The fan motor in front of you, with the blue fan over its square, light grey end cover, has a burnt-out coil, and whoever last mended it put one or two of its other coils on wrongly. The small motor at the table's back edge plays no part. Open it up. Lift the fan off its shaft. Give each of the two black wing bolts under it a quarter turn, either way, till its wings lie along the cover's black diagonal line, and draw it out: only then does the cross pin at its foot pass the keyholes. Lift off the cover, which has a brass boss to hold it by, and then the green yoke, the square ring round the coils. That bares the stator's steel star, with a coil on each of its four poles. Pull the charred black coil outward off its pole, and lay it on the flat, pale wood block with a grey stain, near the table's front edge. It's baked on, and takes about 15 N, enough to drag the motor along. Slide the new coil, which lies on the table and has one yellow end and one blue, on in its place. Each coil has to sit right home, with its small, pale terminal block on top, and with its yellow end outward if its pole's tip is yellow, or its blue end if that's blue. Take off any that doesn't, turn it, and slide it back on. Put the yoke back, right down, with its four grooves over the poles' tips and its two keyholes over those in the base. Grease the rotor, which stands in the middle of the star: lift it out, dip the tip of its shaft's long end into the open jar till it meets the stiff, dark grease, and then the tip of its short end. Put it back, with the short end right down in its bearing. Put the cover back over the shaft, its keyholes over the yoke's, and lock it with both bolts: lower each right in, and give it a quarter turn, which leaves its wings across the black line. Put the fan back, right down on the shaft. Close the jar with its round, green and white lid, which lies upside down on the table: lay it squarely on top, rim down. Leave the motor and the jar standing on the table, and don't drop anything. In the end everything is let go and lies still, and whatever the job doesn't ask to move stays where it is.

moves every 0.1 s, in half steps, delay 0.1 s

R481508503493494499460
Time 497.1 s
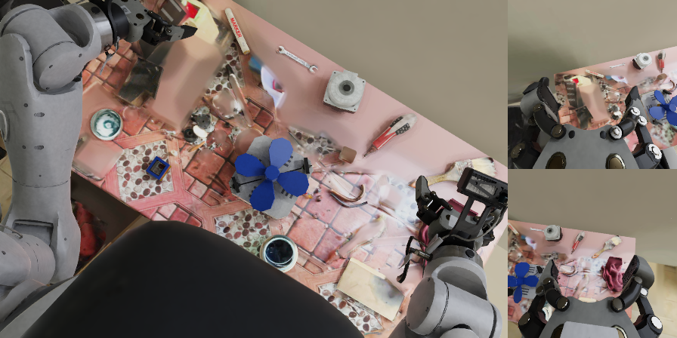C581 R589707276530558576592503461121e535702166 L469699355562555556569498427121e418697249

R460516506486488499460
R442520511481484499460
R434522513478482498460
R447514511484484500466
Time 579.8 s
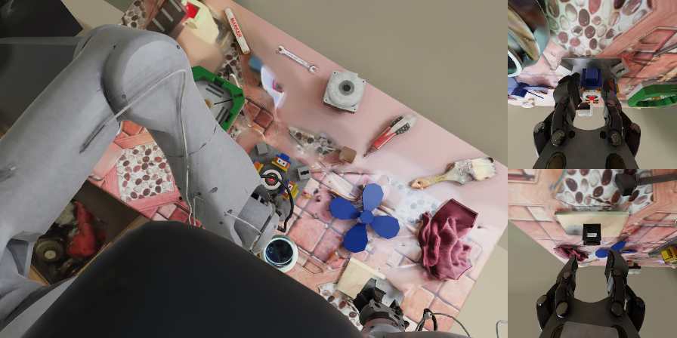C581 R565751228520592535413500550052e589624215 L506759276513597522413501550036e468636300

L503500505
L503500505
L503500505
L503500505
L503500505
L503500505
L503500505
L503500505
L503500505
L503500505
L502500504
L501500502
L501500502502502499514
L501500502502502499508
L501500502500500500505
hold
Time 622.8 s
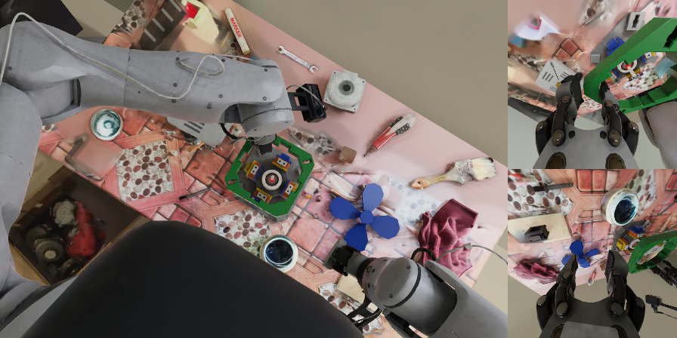C581 R544737245475595516420470552052e600627188 L507743305501600500527500404028e431657307

L510504490e515484506
L506504494e512480509
hold
L500500504
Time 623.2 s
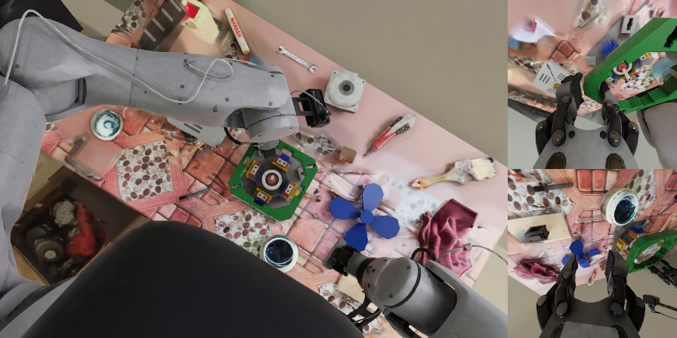C581 R544737245475595516420470552052e600627188 L508743303501600500527500404028e433655307

hold
hold
L501518502
L501536502
L497546499
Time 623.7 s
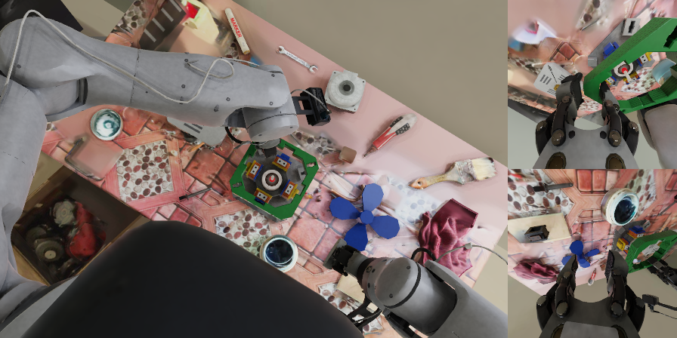C581 R544737245475595516420470552052e600627188 L509746304501600501528500404028e433656307

L499542498
L500534500
L500524500500502500490
L499520498
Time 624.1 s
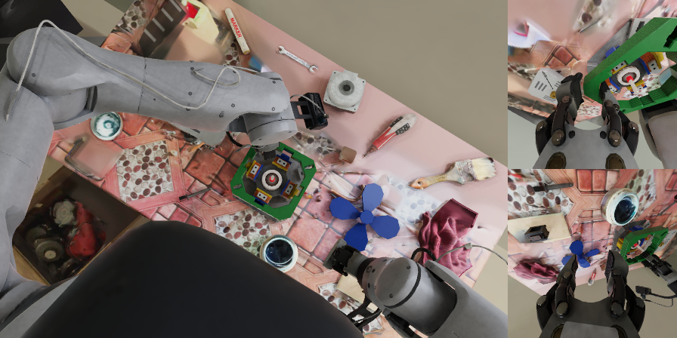C581 R544737245475595516420470552052e600627188 L508753304501600500527500404028e435659305

L499518498
L499518498
L499512498
L499512498
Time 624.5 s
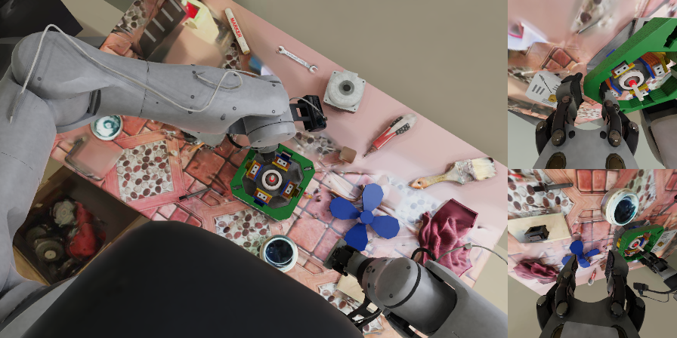C581 R544737245475595516420470552052e600627188 L508756304501600500527500404028e436660304

L500516500
L500518500
L499512498
L500508500
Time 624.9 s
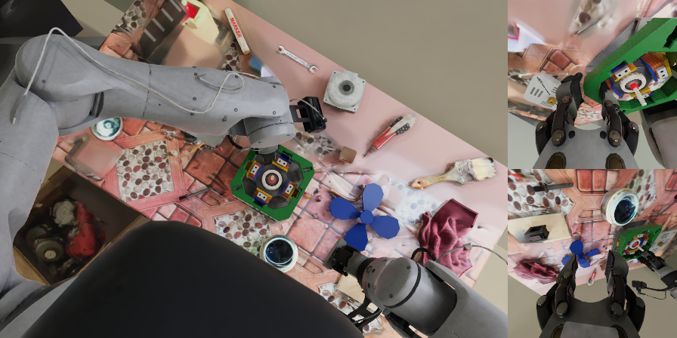C581 R544737245475595516420470552052e600627188 L508758304501600500527500404028e436661304

hold
hold
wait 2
L500508500
L500514500502500499490
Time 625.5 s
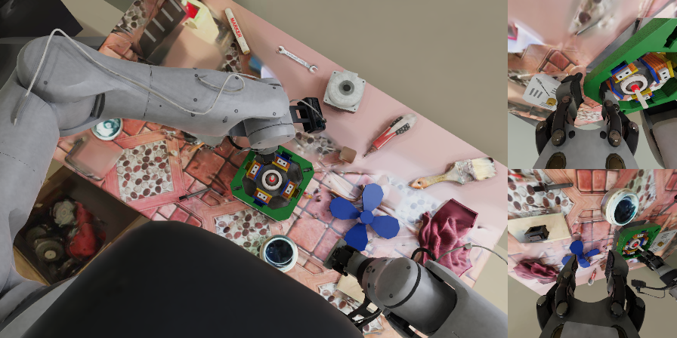C581 R544737245475595516420470552052e600627188 L508759304501600500527500404028e436662304

L500514500
L500512500
L500514500
L500514500
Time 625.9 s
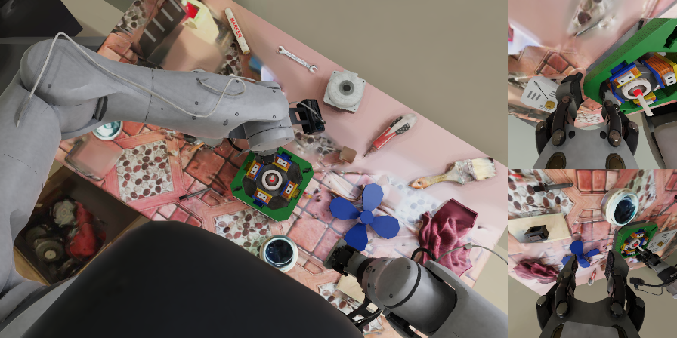C581 R544737245475595516420470552052e600627188 L508762304501600501527501404028e437663303

L500508500
hold
hold
hold
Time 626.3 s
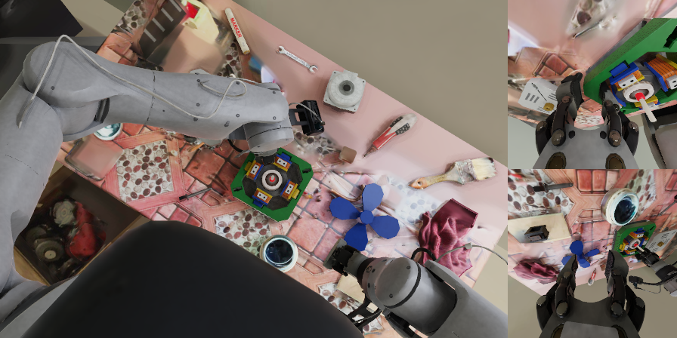C581 R544737245475595516420470552052e600627189 L508763304501600501527501404028e437663302

hold
R488502516497510499470
R476504531496522497470
R461508546494528497480 L500502500502500499514
R454510550491530496495 L500502500502500499514
